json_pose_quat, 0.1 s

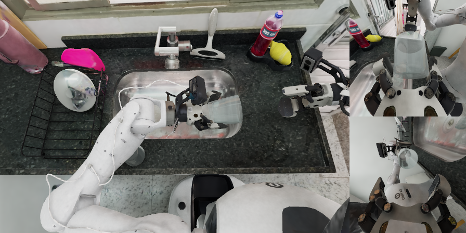R 351 -69 441, 1 93 -36, 0 -36 -93, 120. L 340 80 395, 8 -99 -11, -99 -9 11, 89. Camera 144 200 924, 32 4 -95, 1 -100 -4
{"right": {"position": [0.351, -0.069, 0.441], "rotation": [0.567, -0.823, 0.004, -0.004], "gripper": 0.120}, "left": {"position": [0.340, 0.080, 0.395], "rotation": [0.480, 0.575, -0.474, 0.463], "gripper": 0.089}}

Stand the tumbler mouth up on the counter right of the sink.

{"right": {"position": [0.348, -0.047, 0.435], "rotation": [0.572, -0.820, 0.001, 0.007]}, "left": {"position": [0.352, 0.045, 0.401], "rotation": [0.523, 0.491, -0.477, 0.507], "gripper": 0.047}}
